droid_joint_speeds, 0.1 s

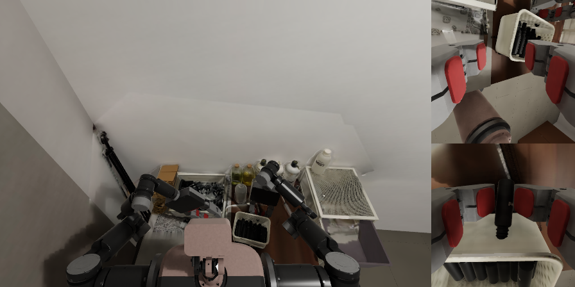R joints -38 96 -136 69 41 -112 -112, 407 -257 28, -13 5 -99, -31 -95 -1, 16. L joints -142 -101 139 -115 -56 109 -94, 320 8 217, 1 -56 -83, -2 -83 56, 62. Camera -126 -27 1223, 69 2 -73, 0 -100 -2

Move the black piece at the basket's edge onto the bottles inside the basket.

[-0.16, -0.08, -0.20, 0.63, -0.24, -0.12, 0.27, 0.86, 0.00, 0.00, 0.00, 0.00, 0.00, 0.00, 0.00, 0.38]
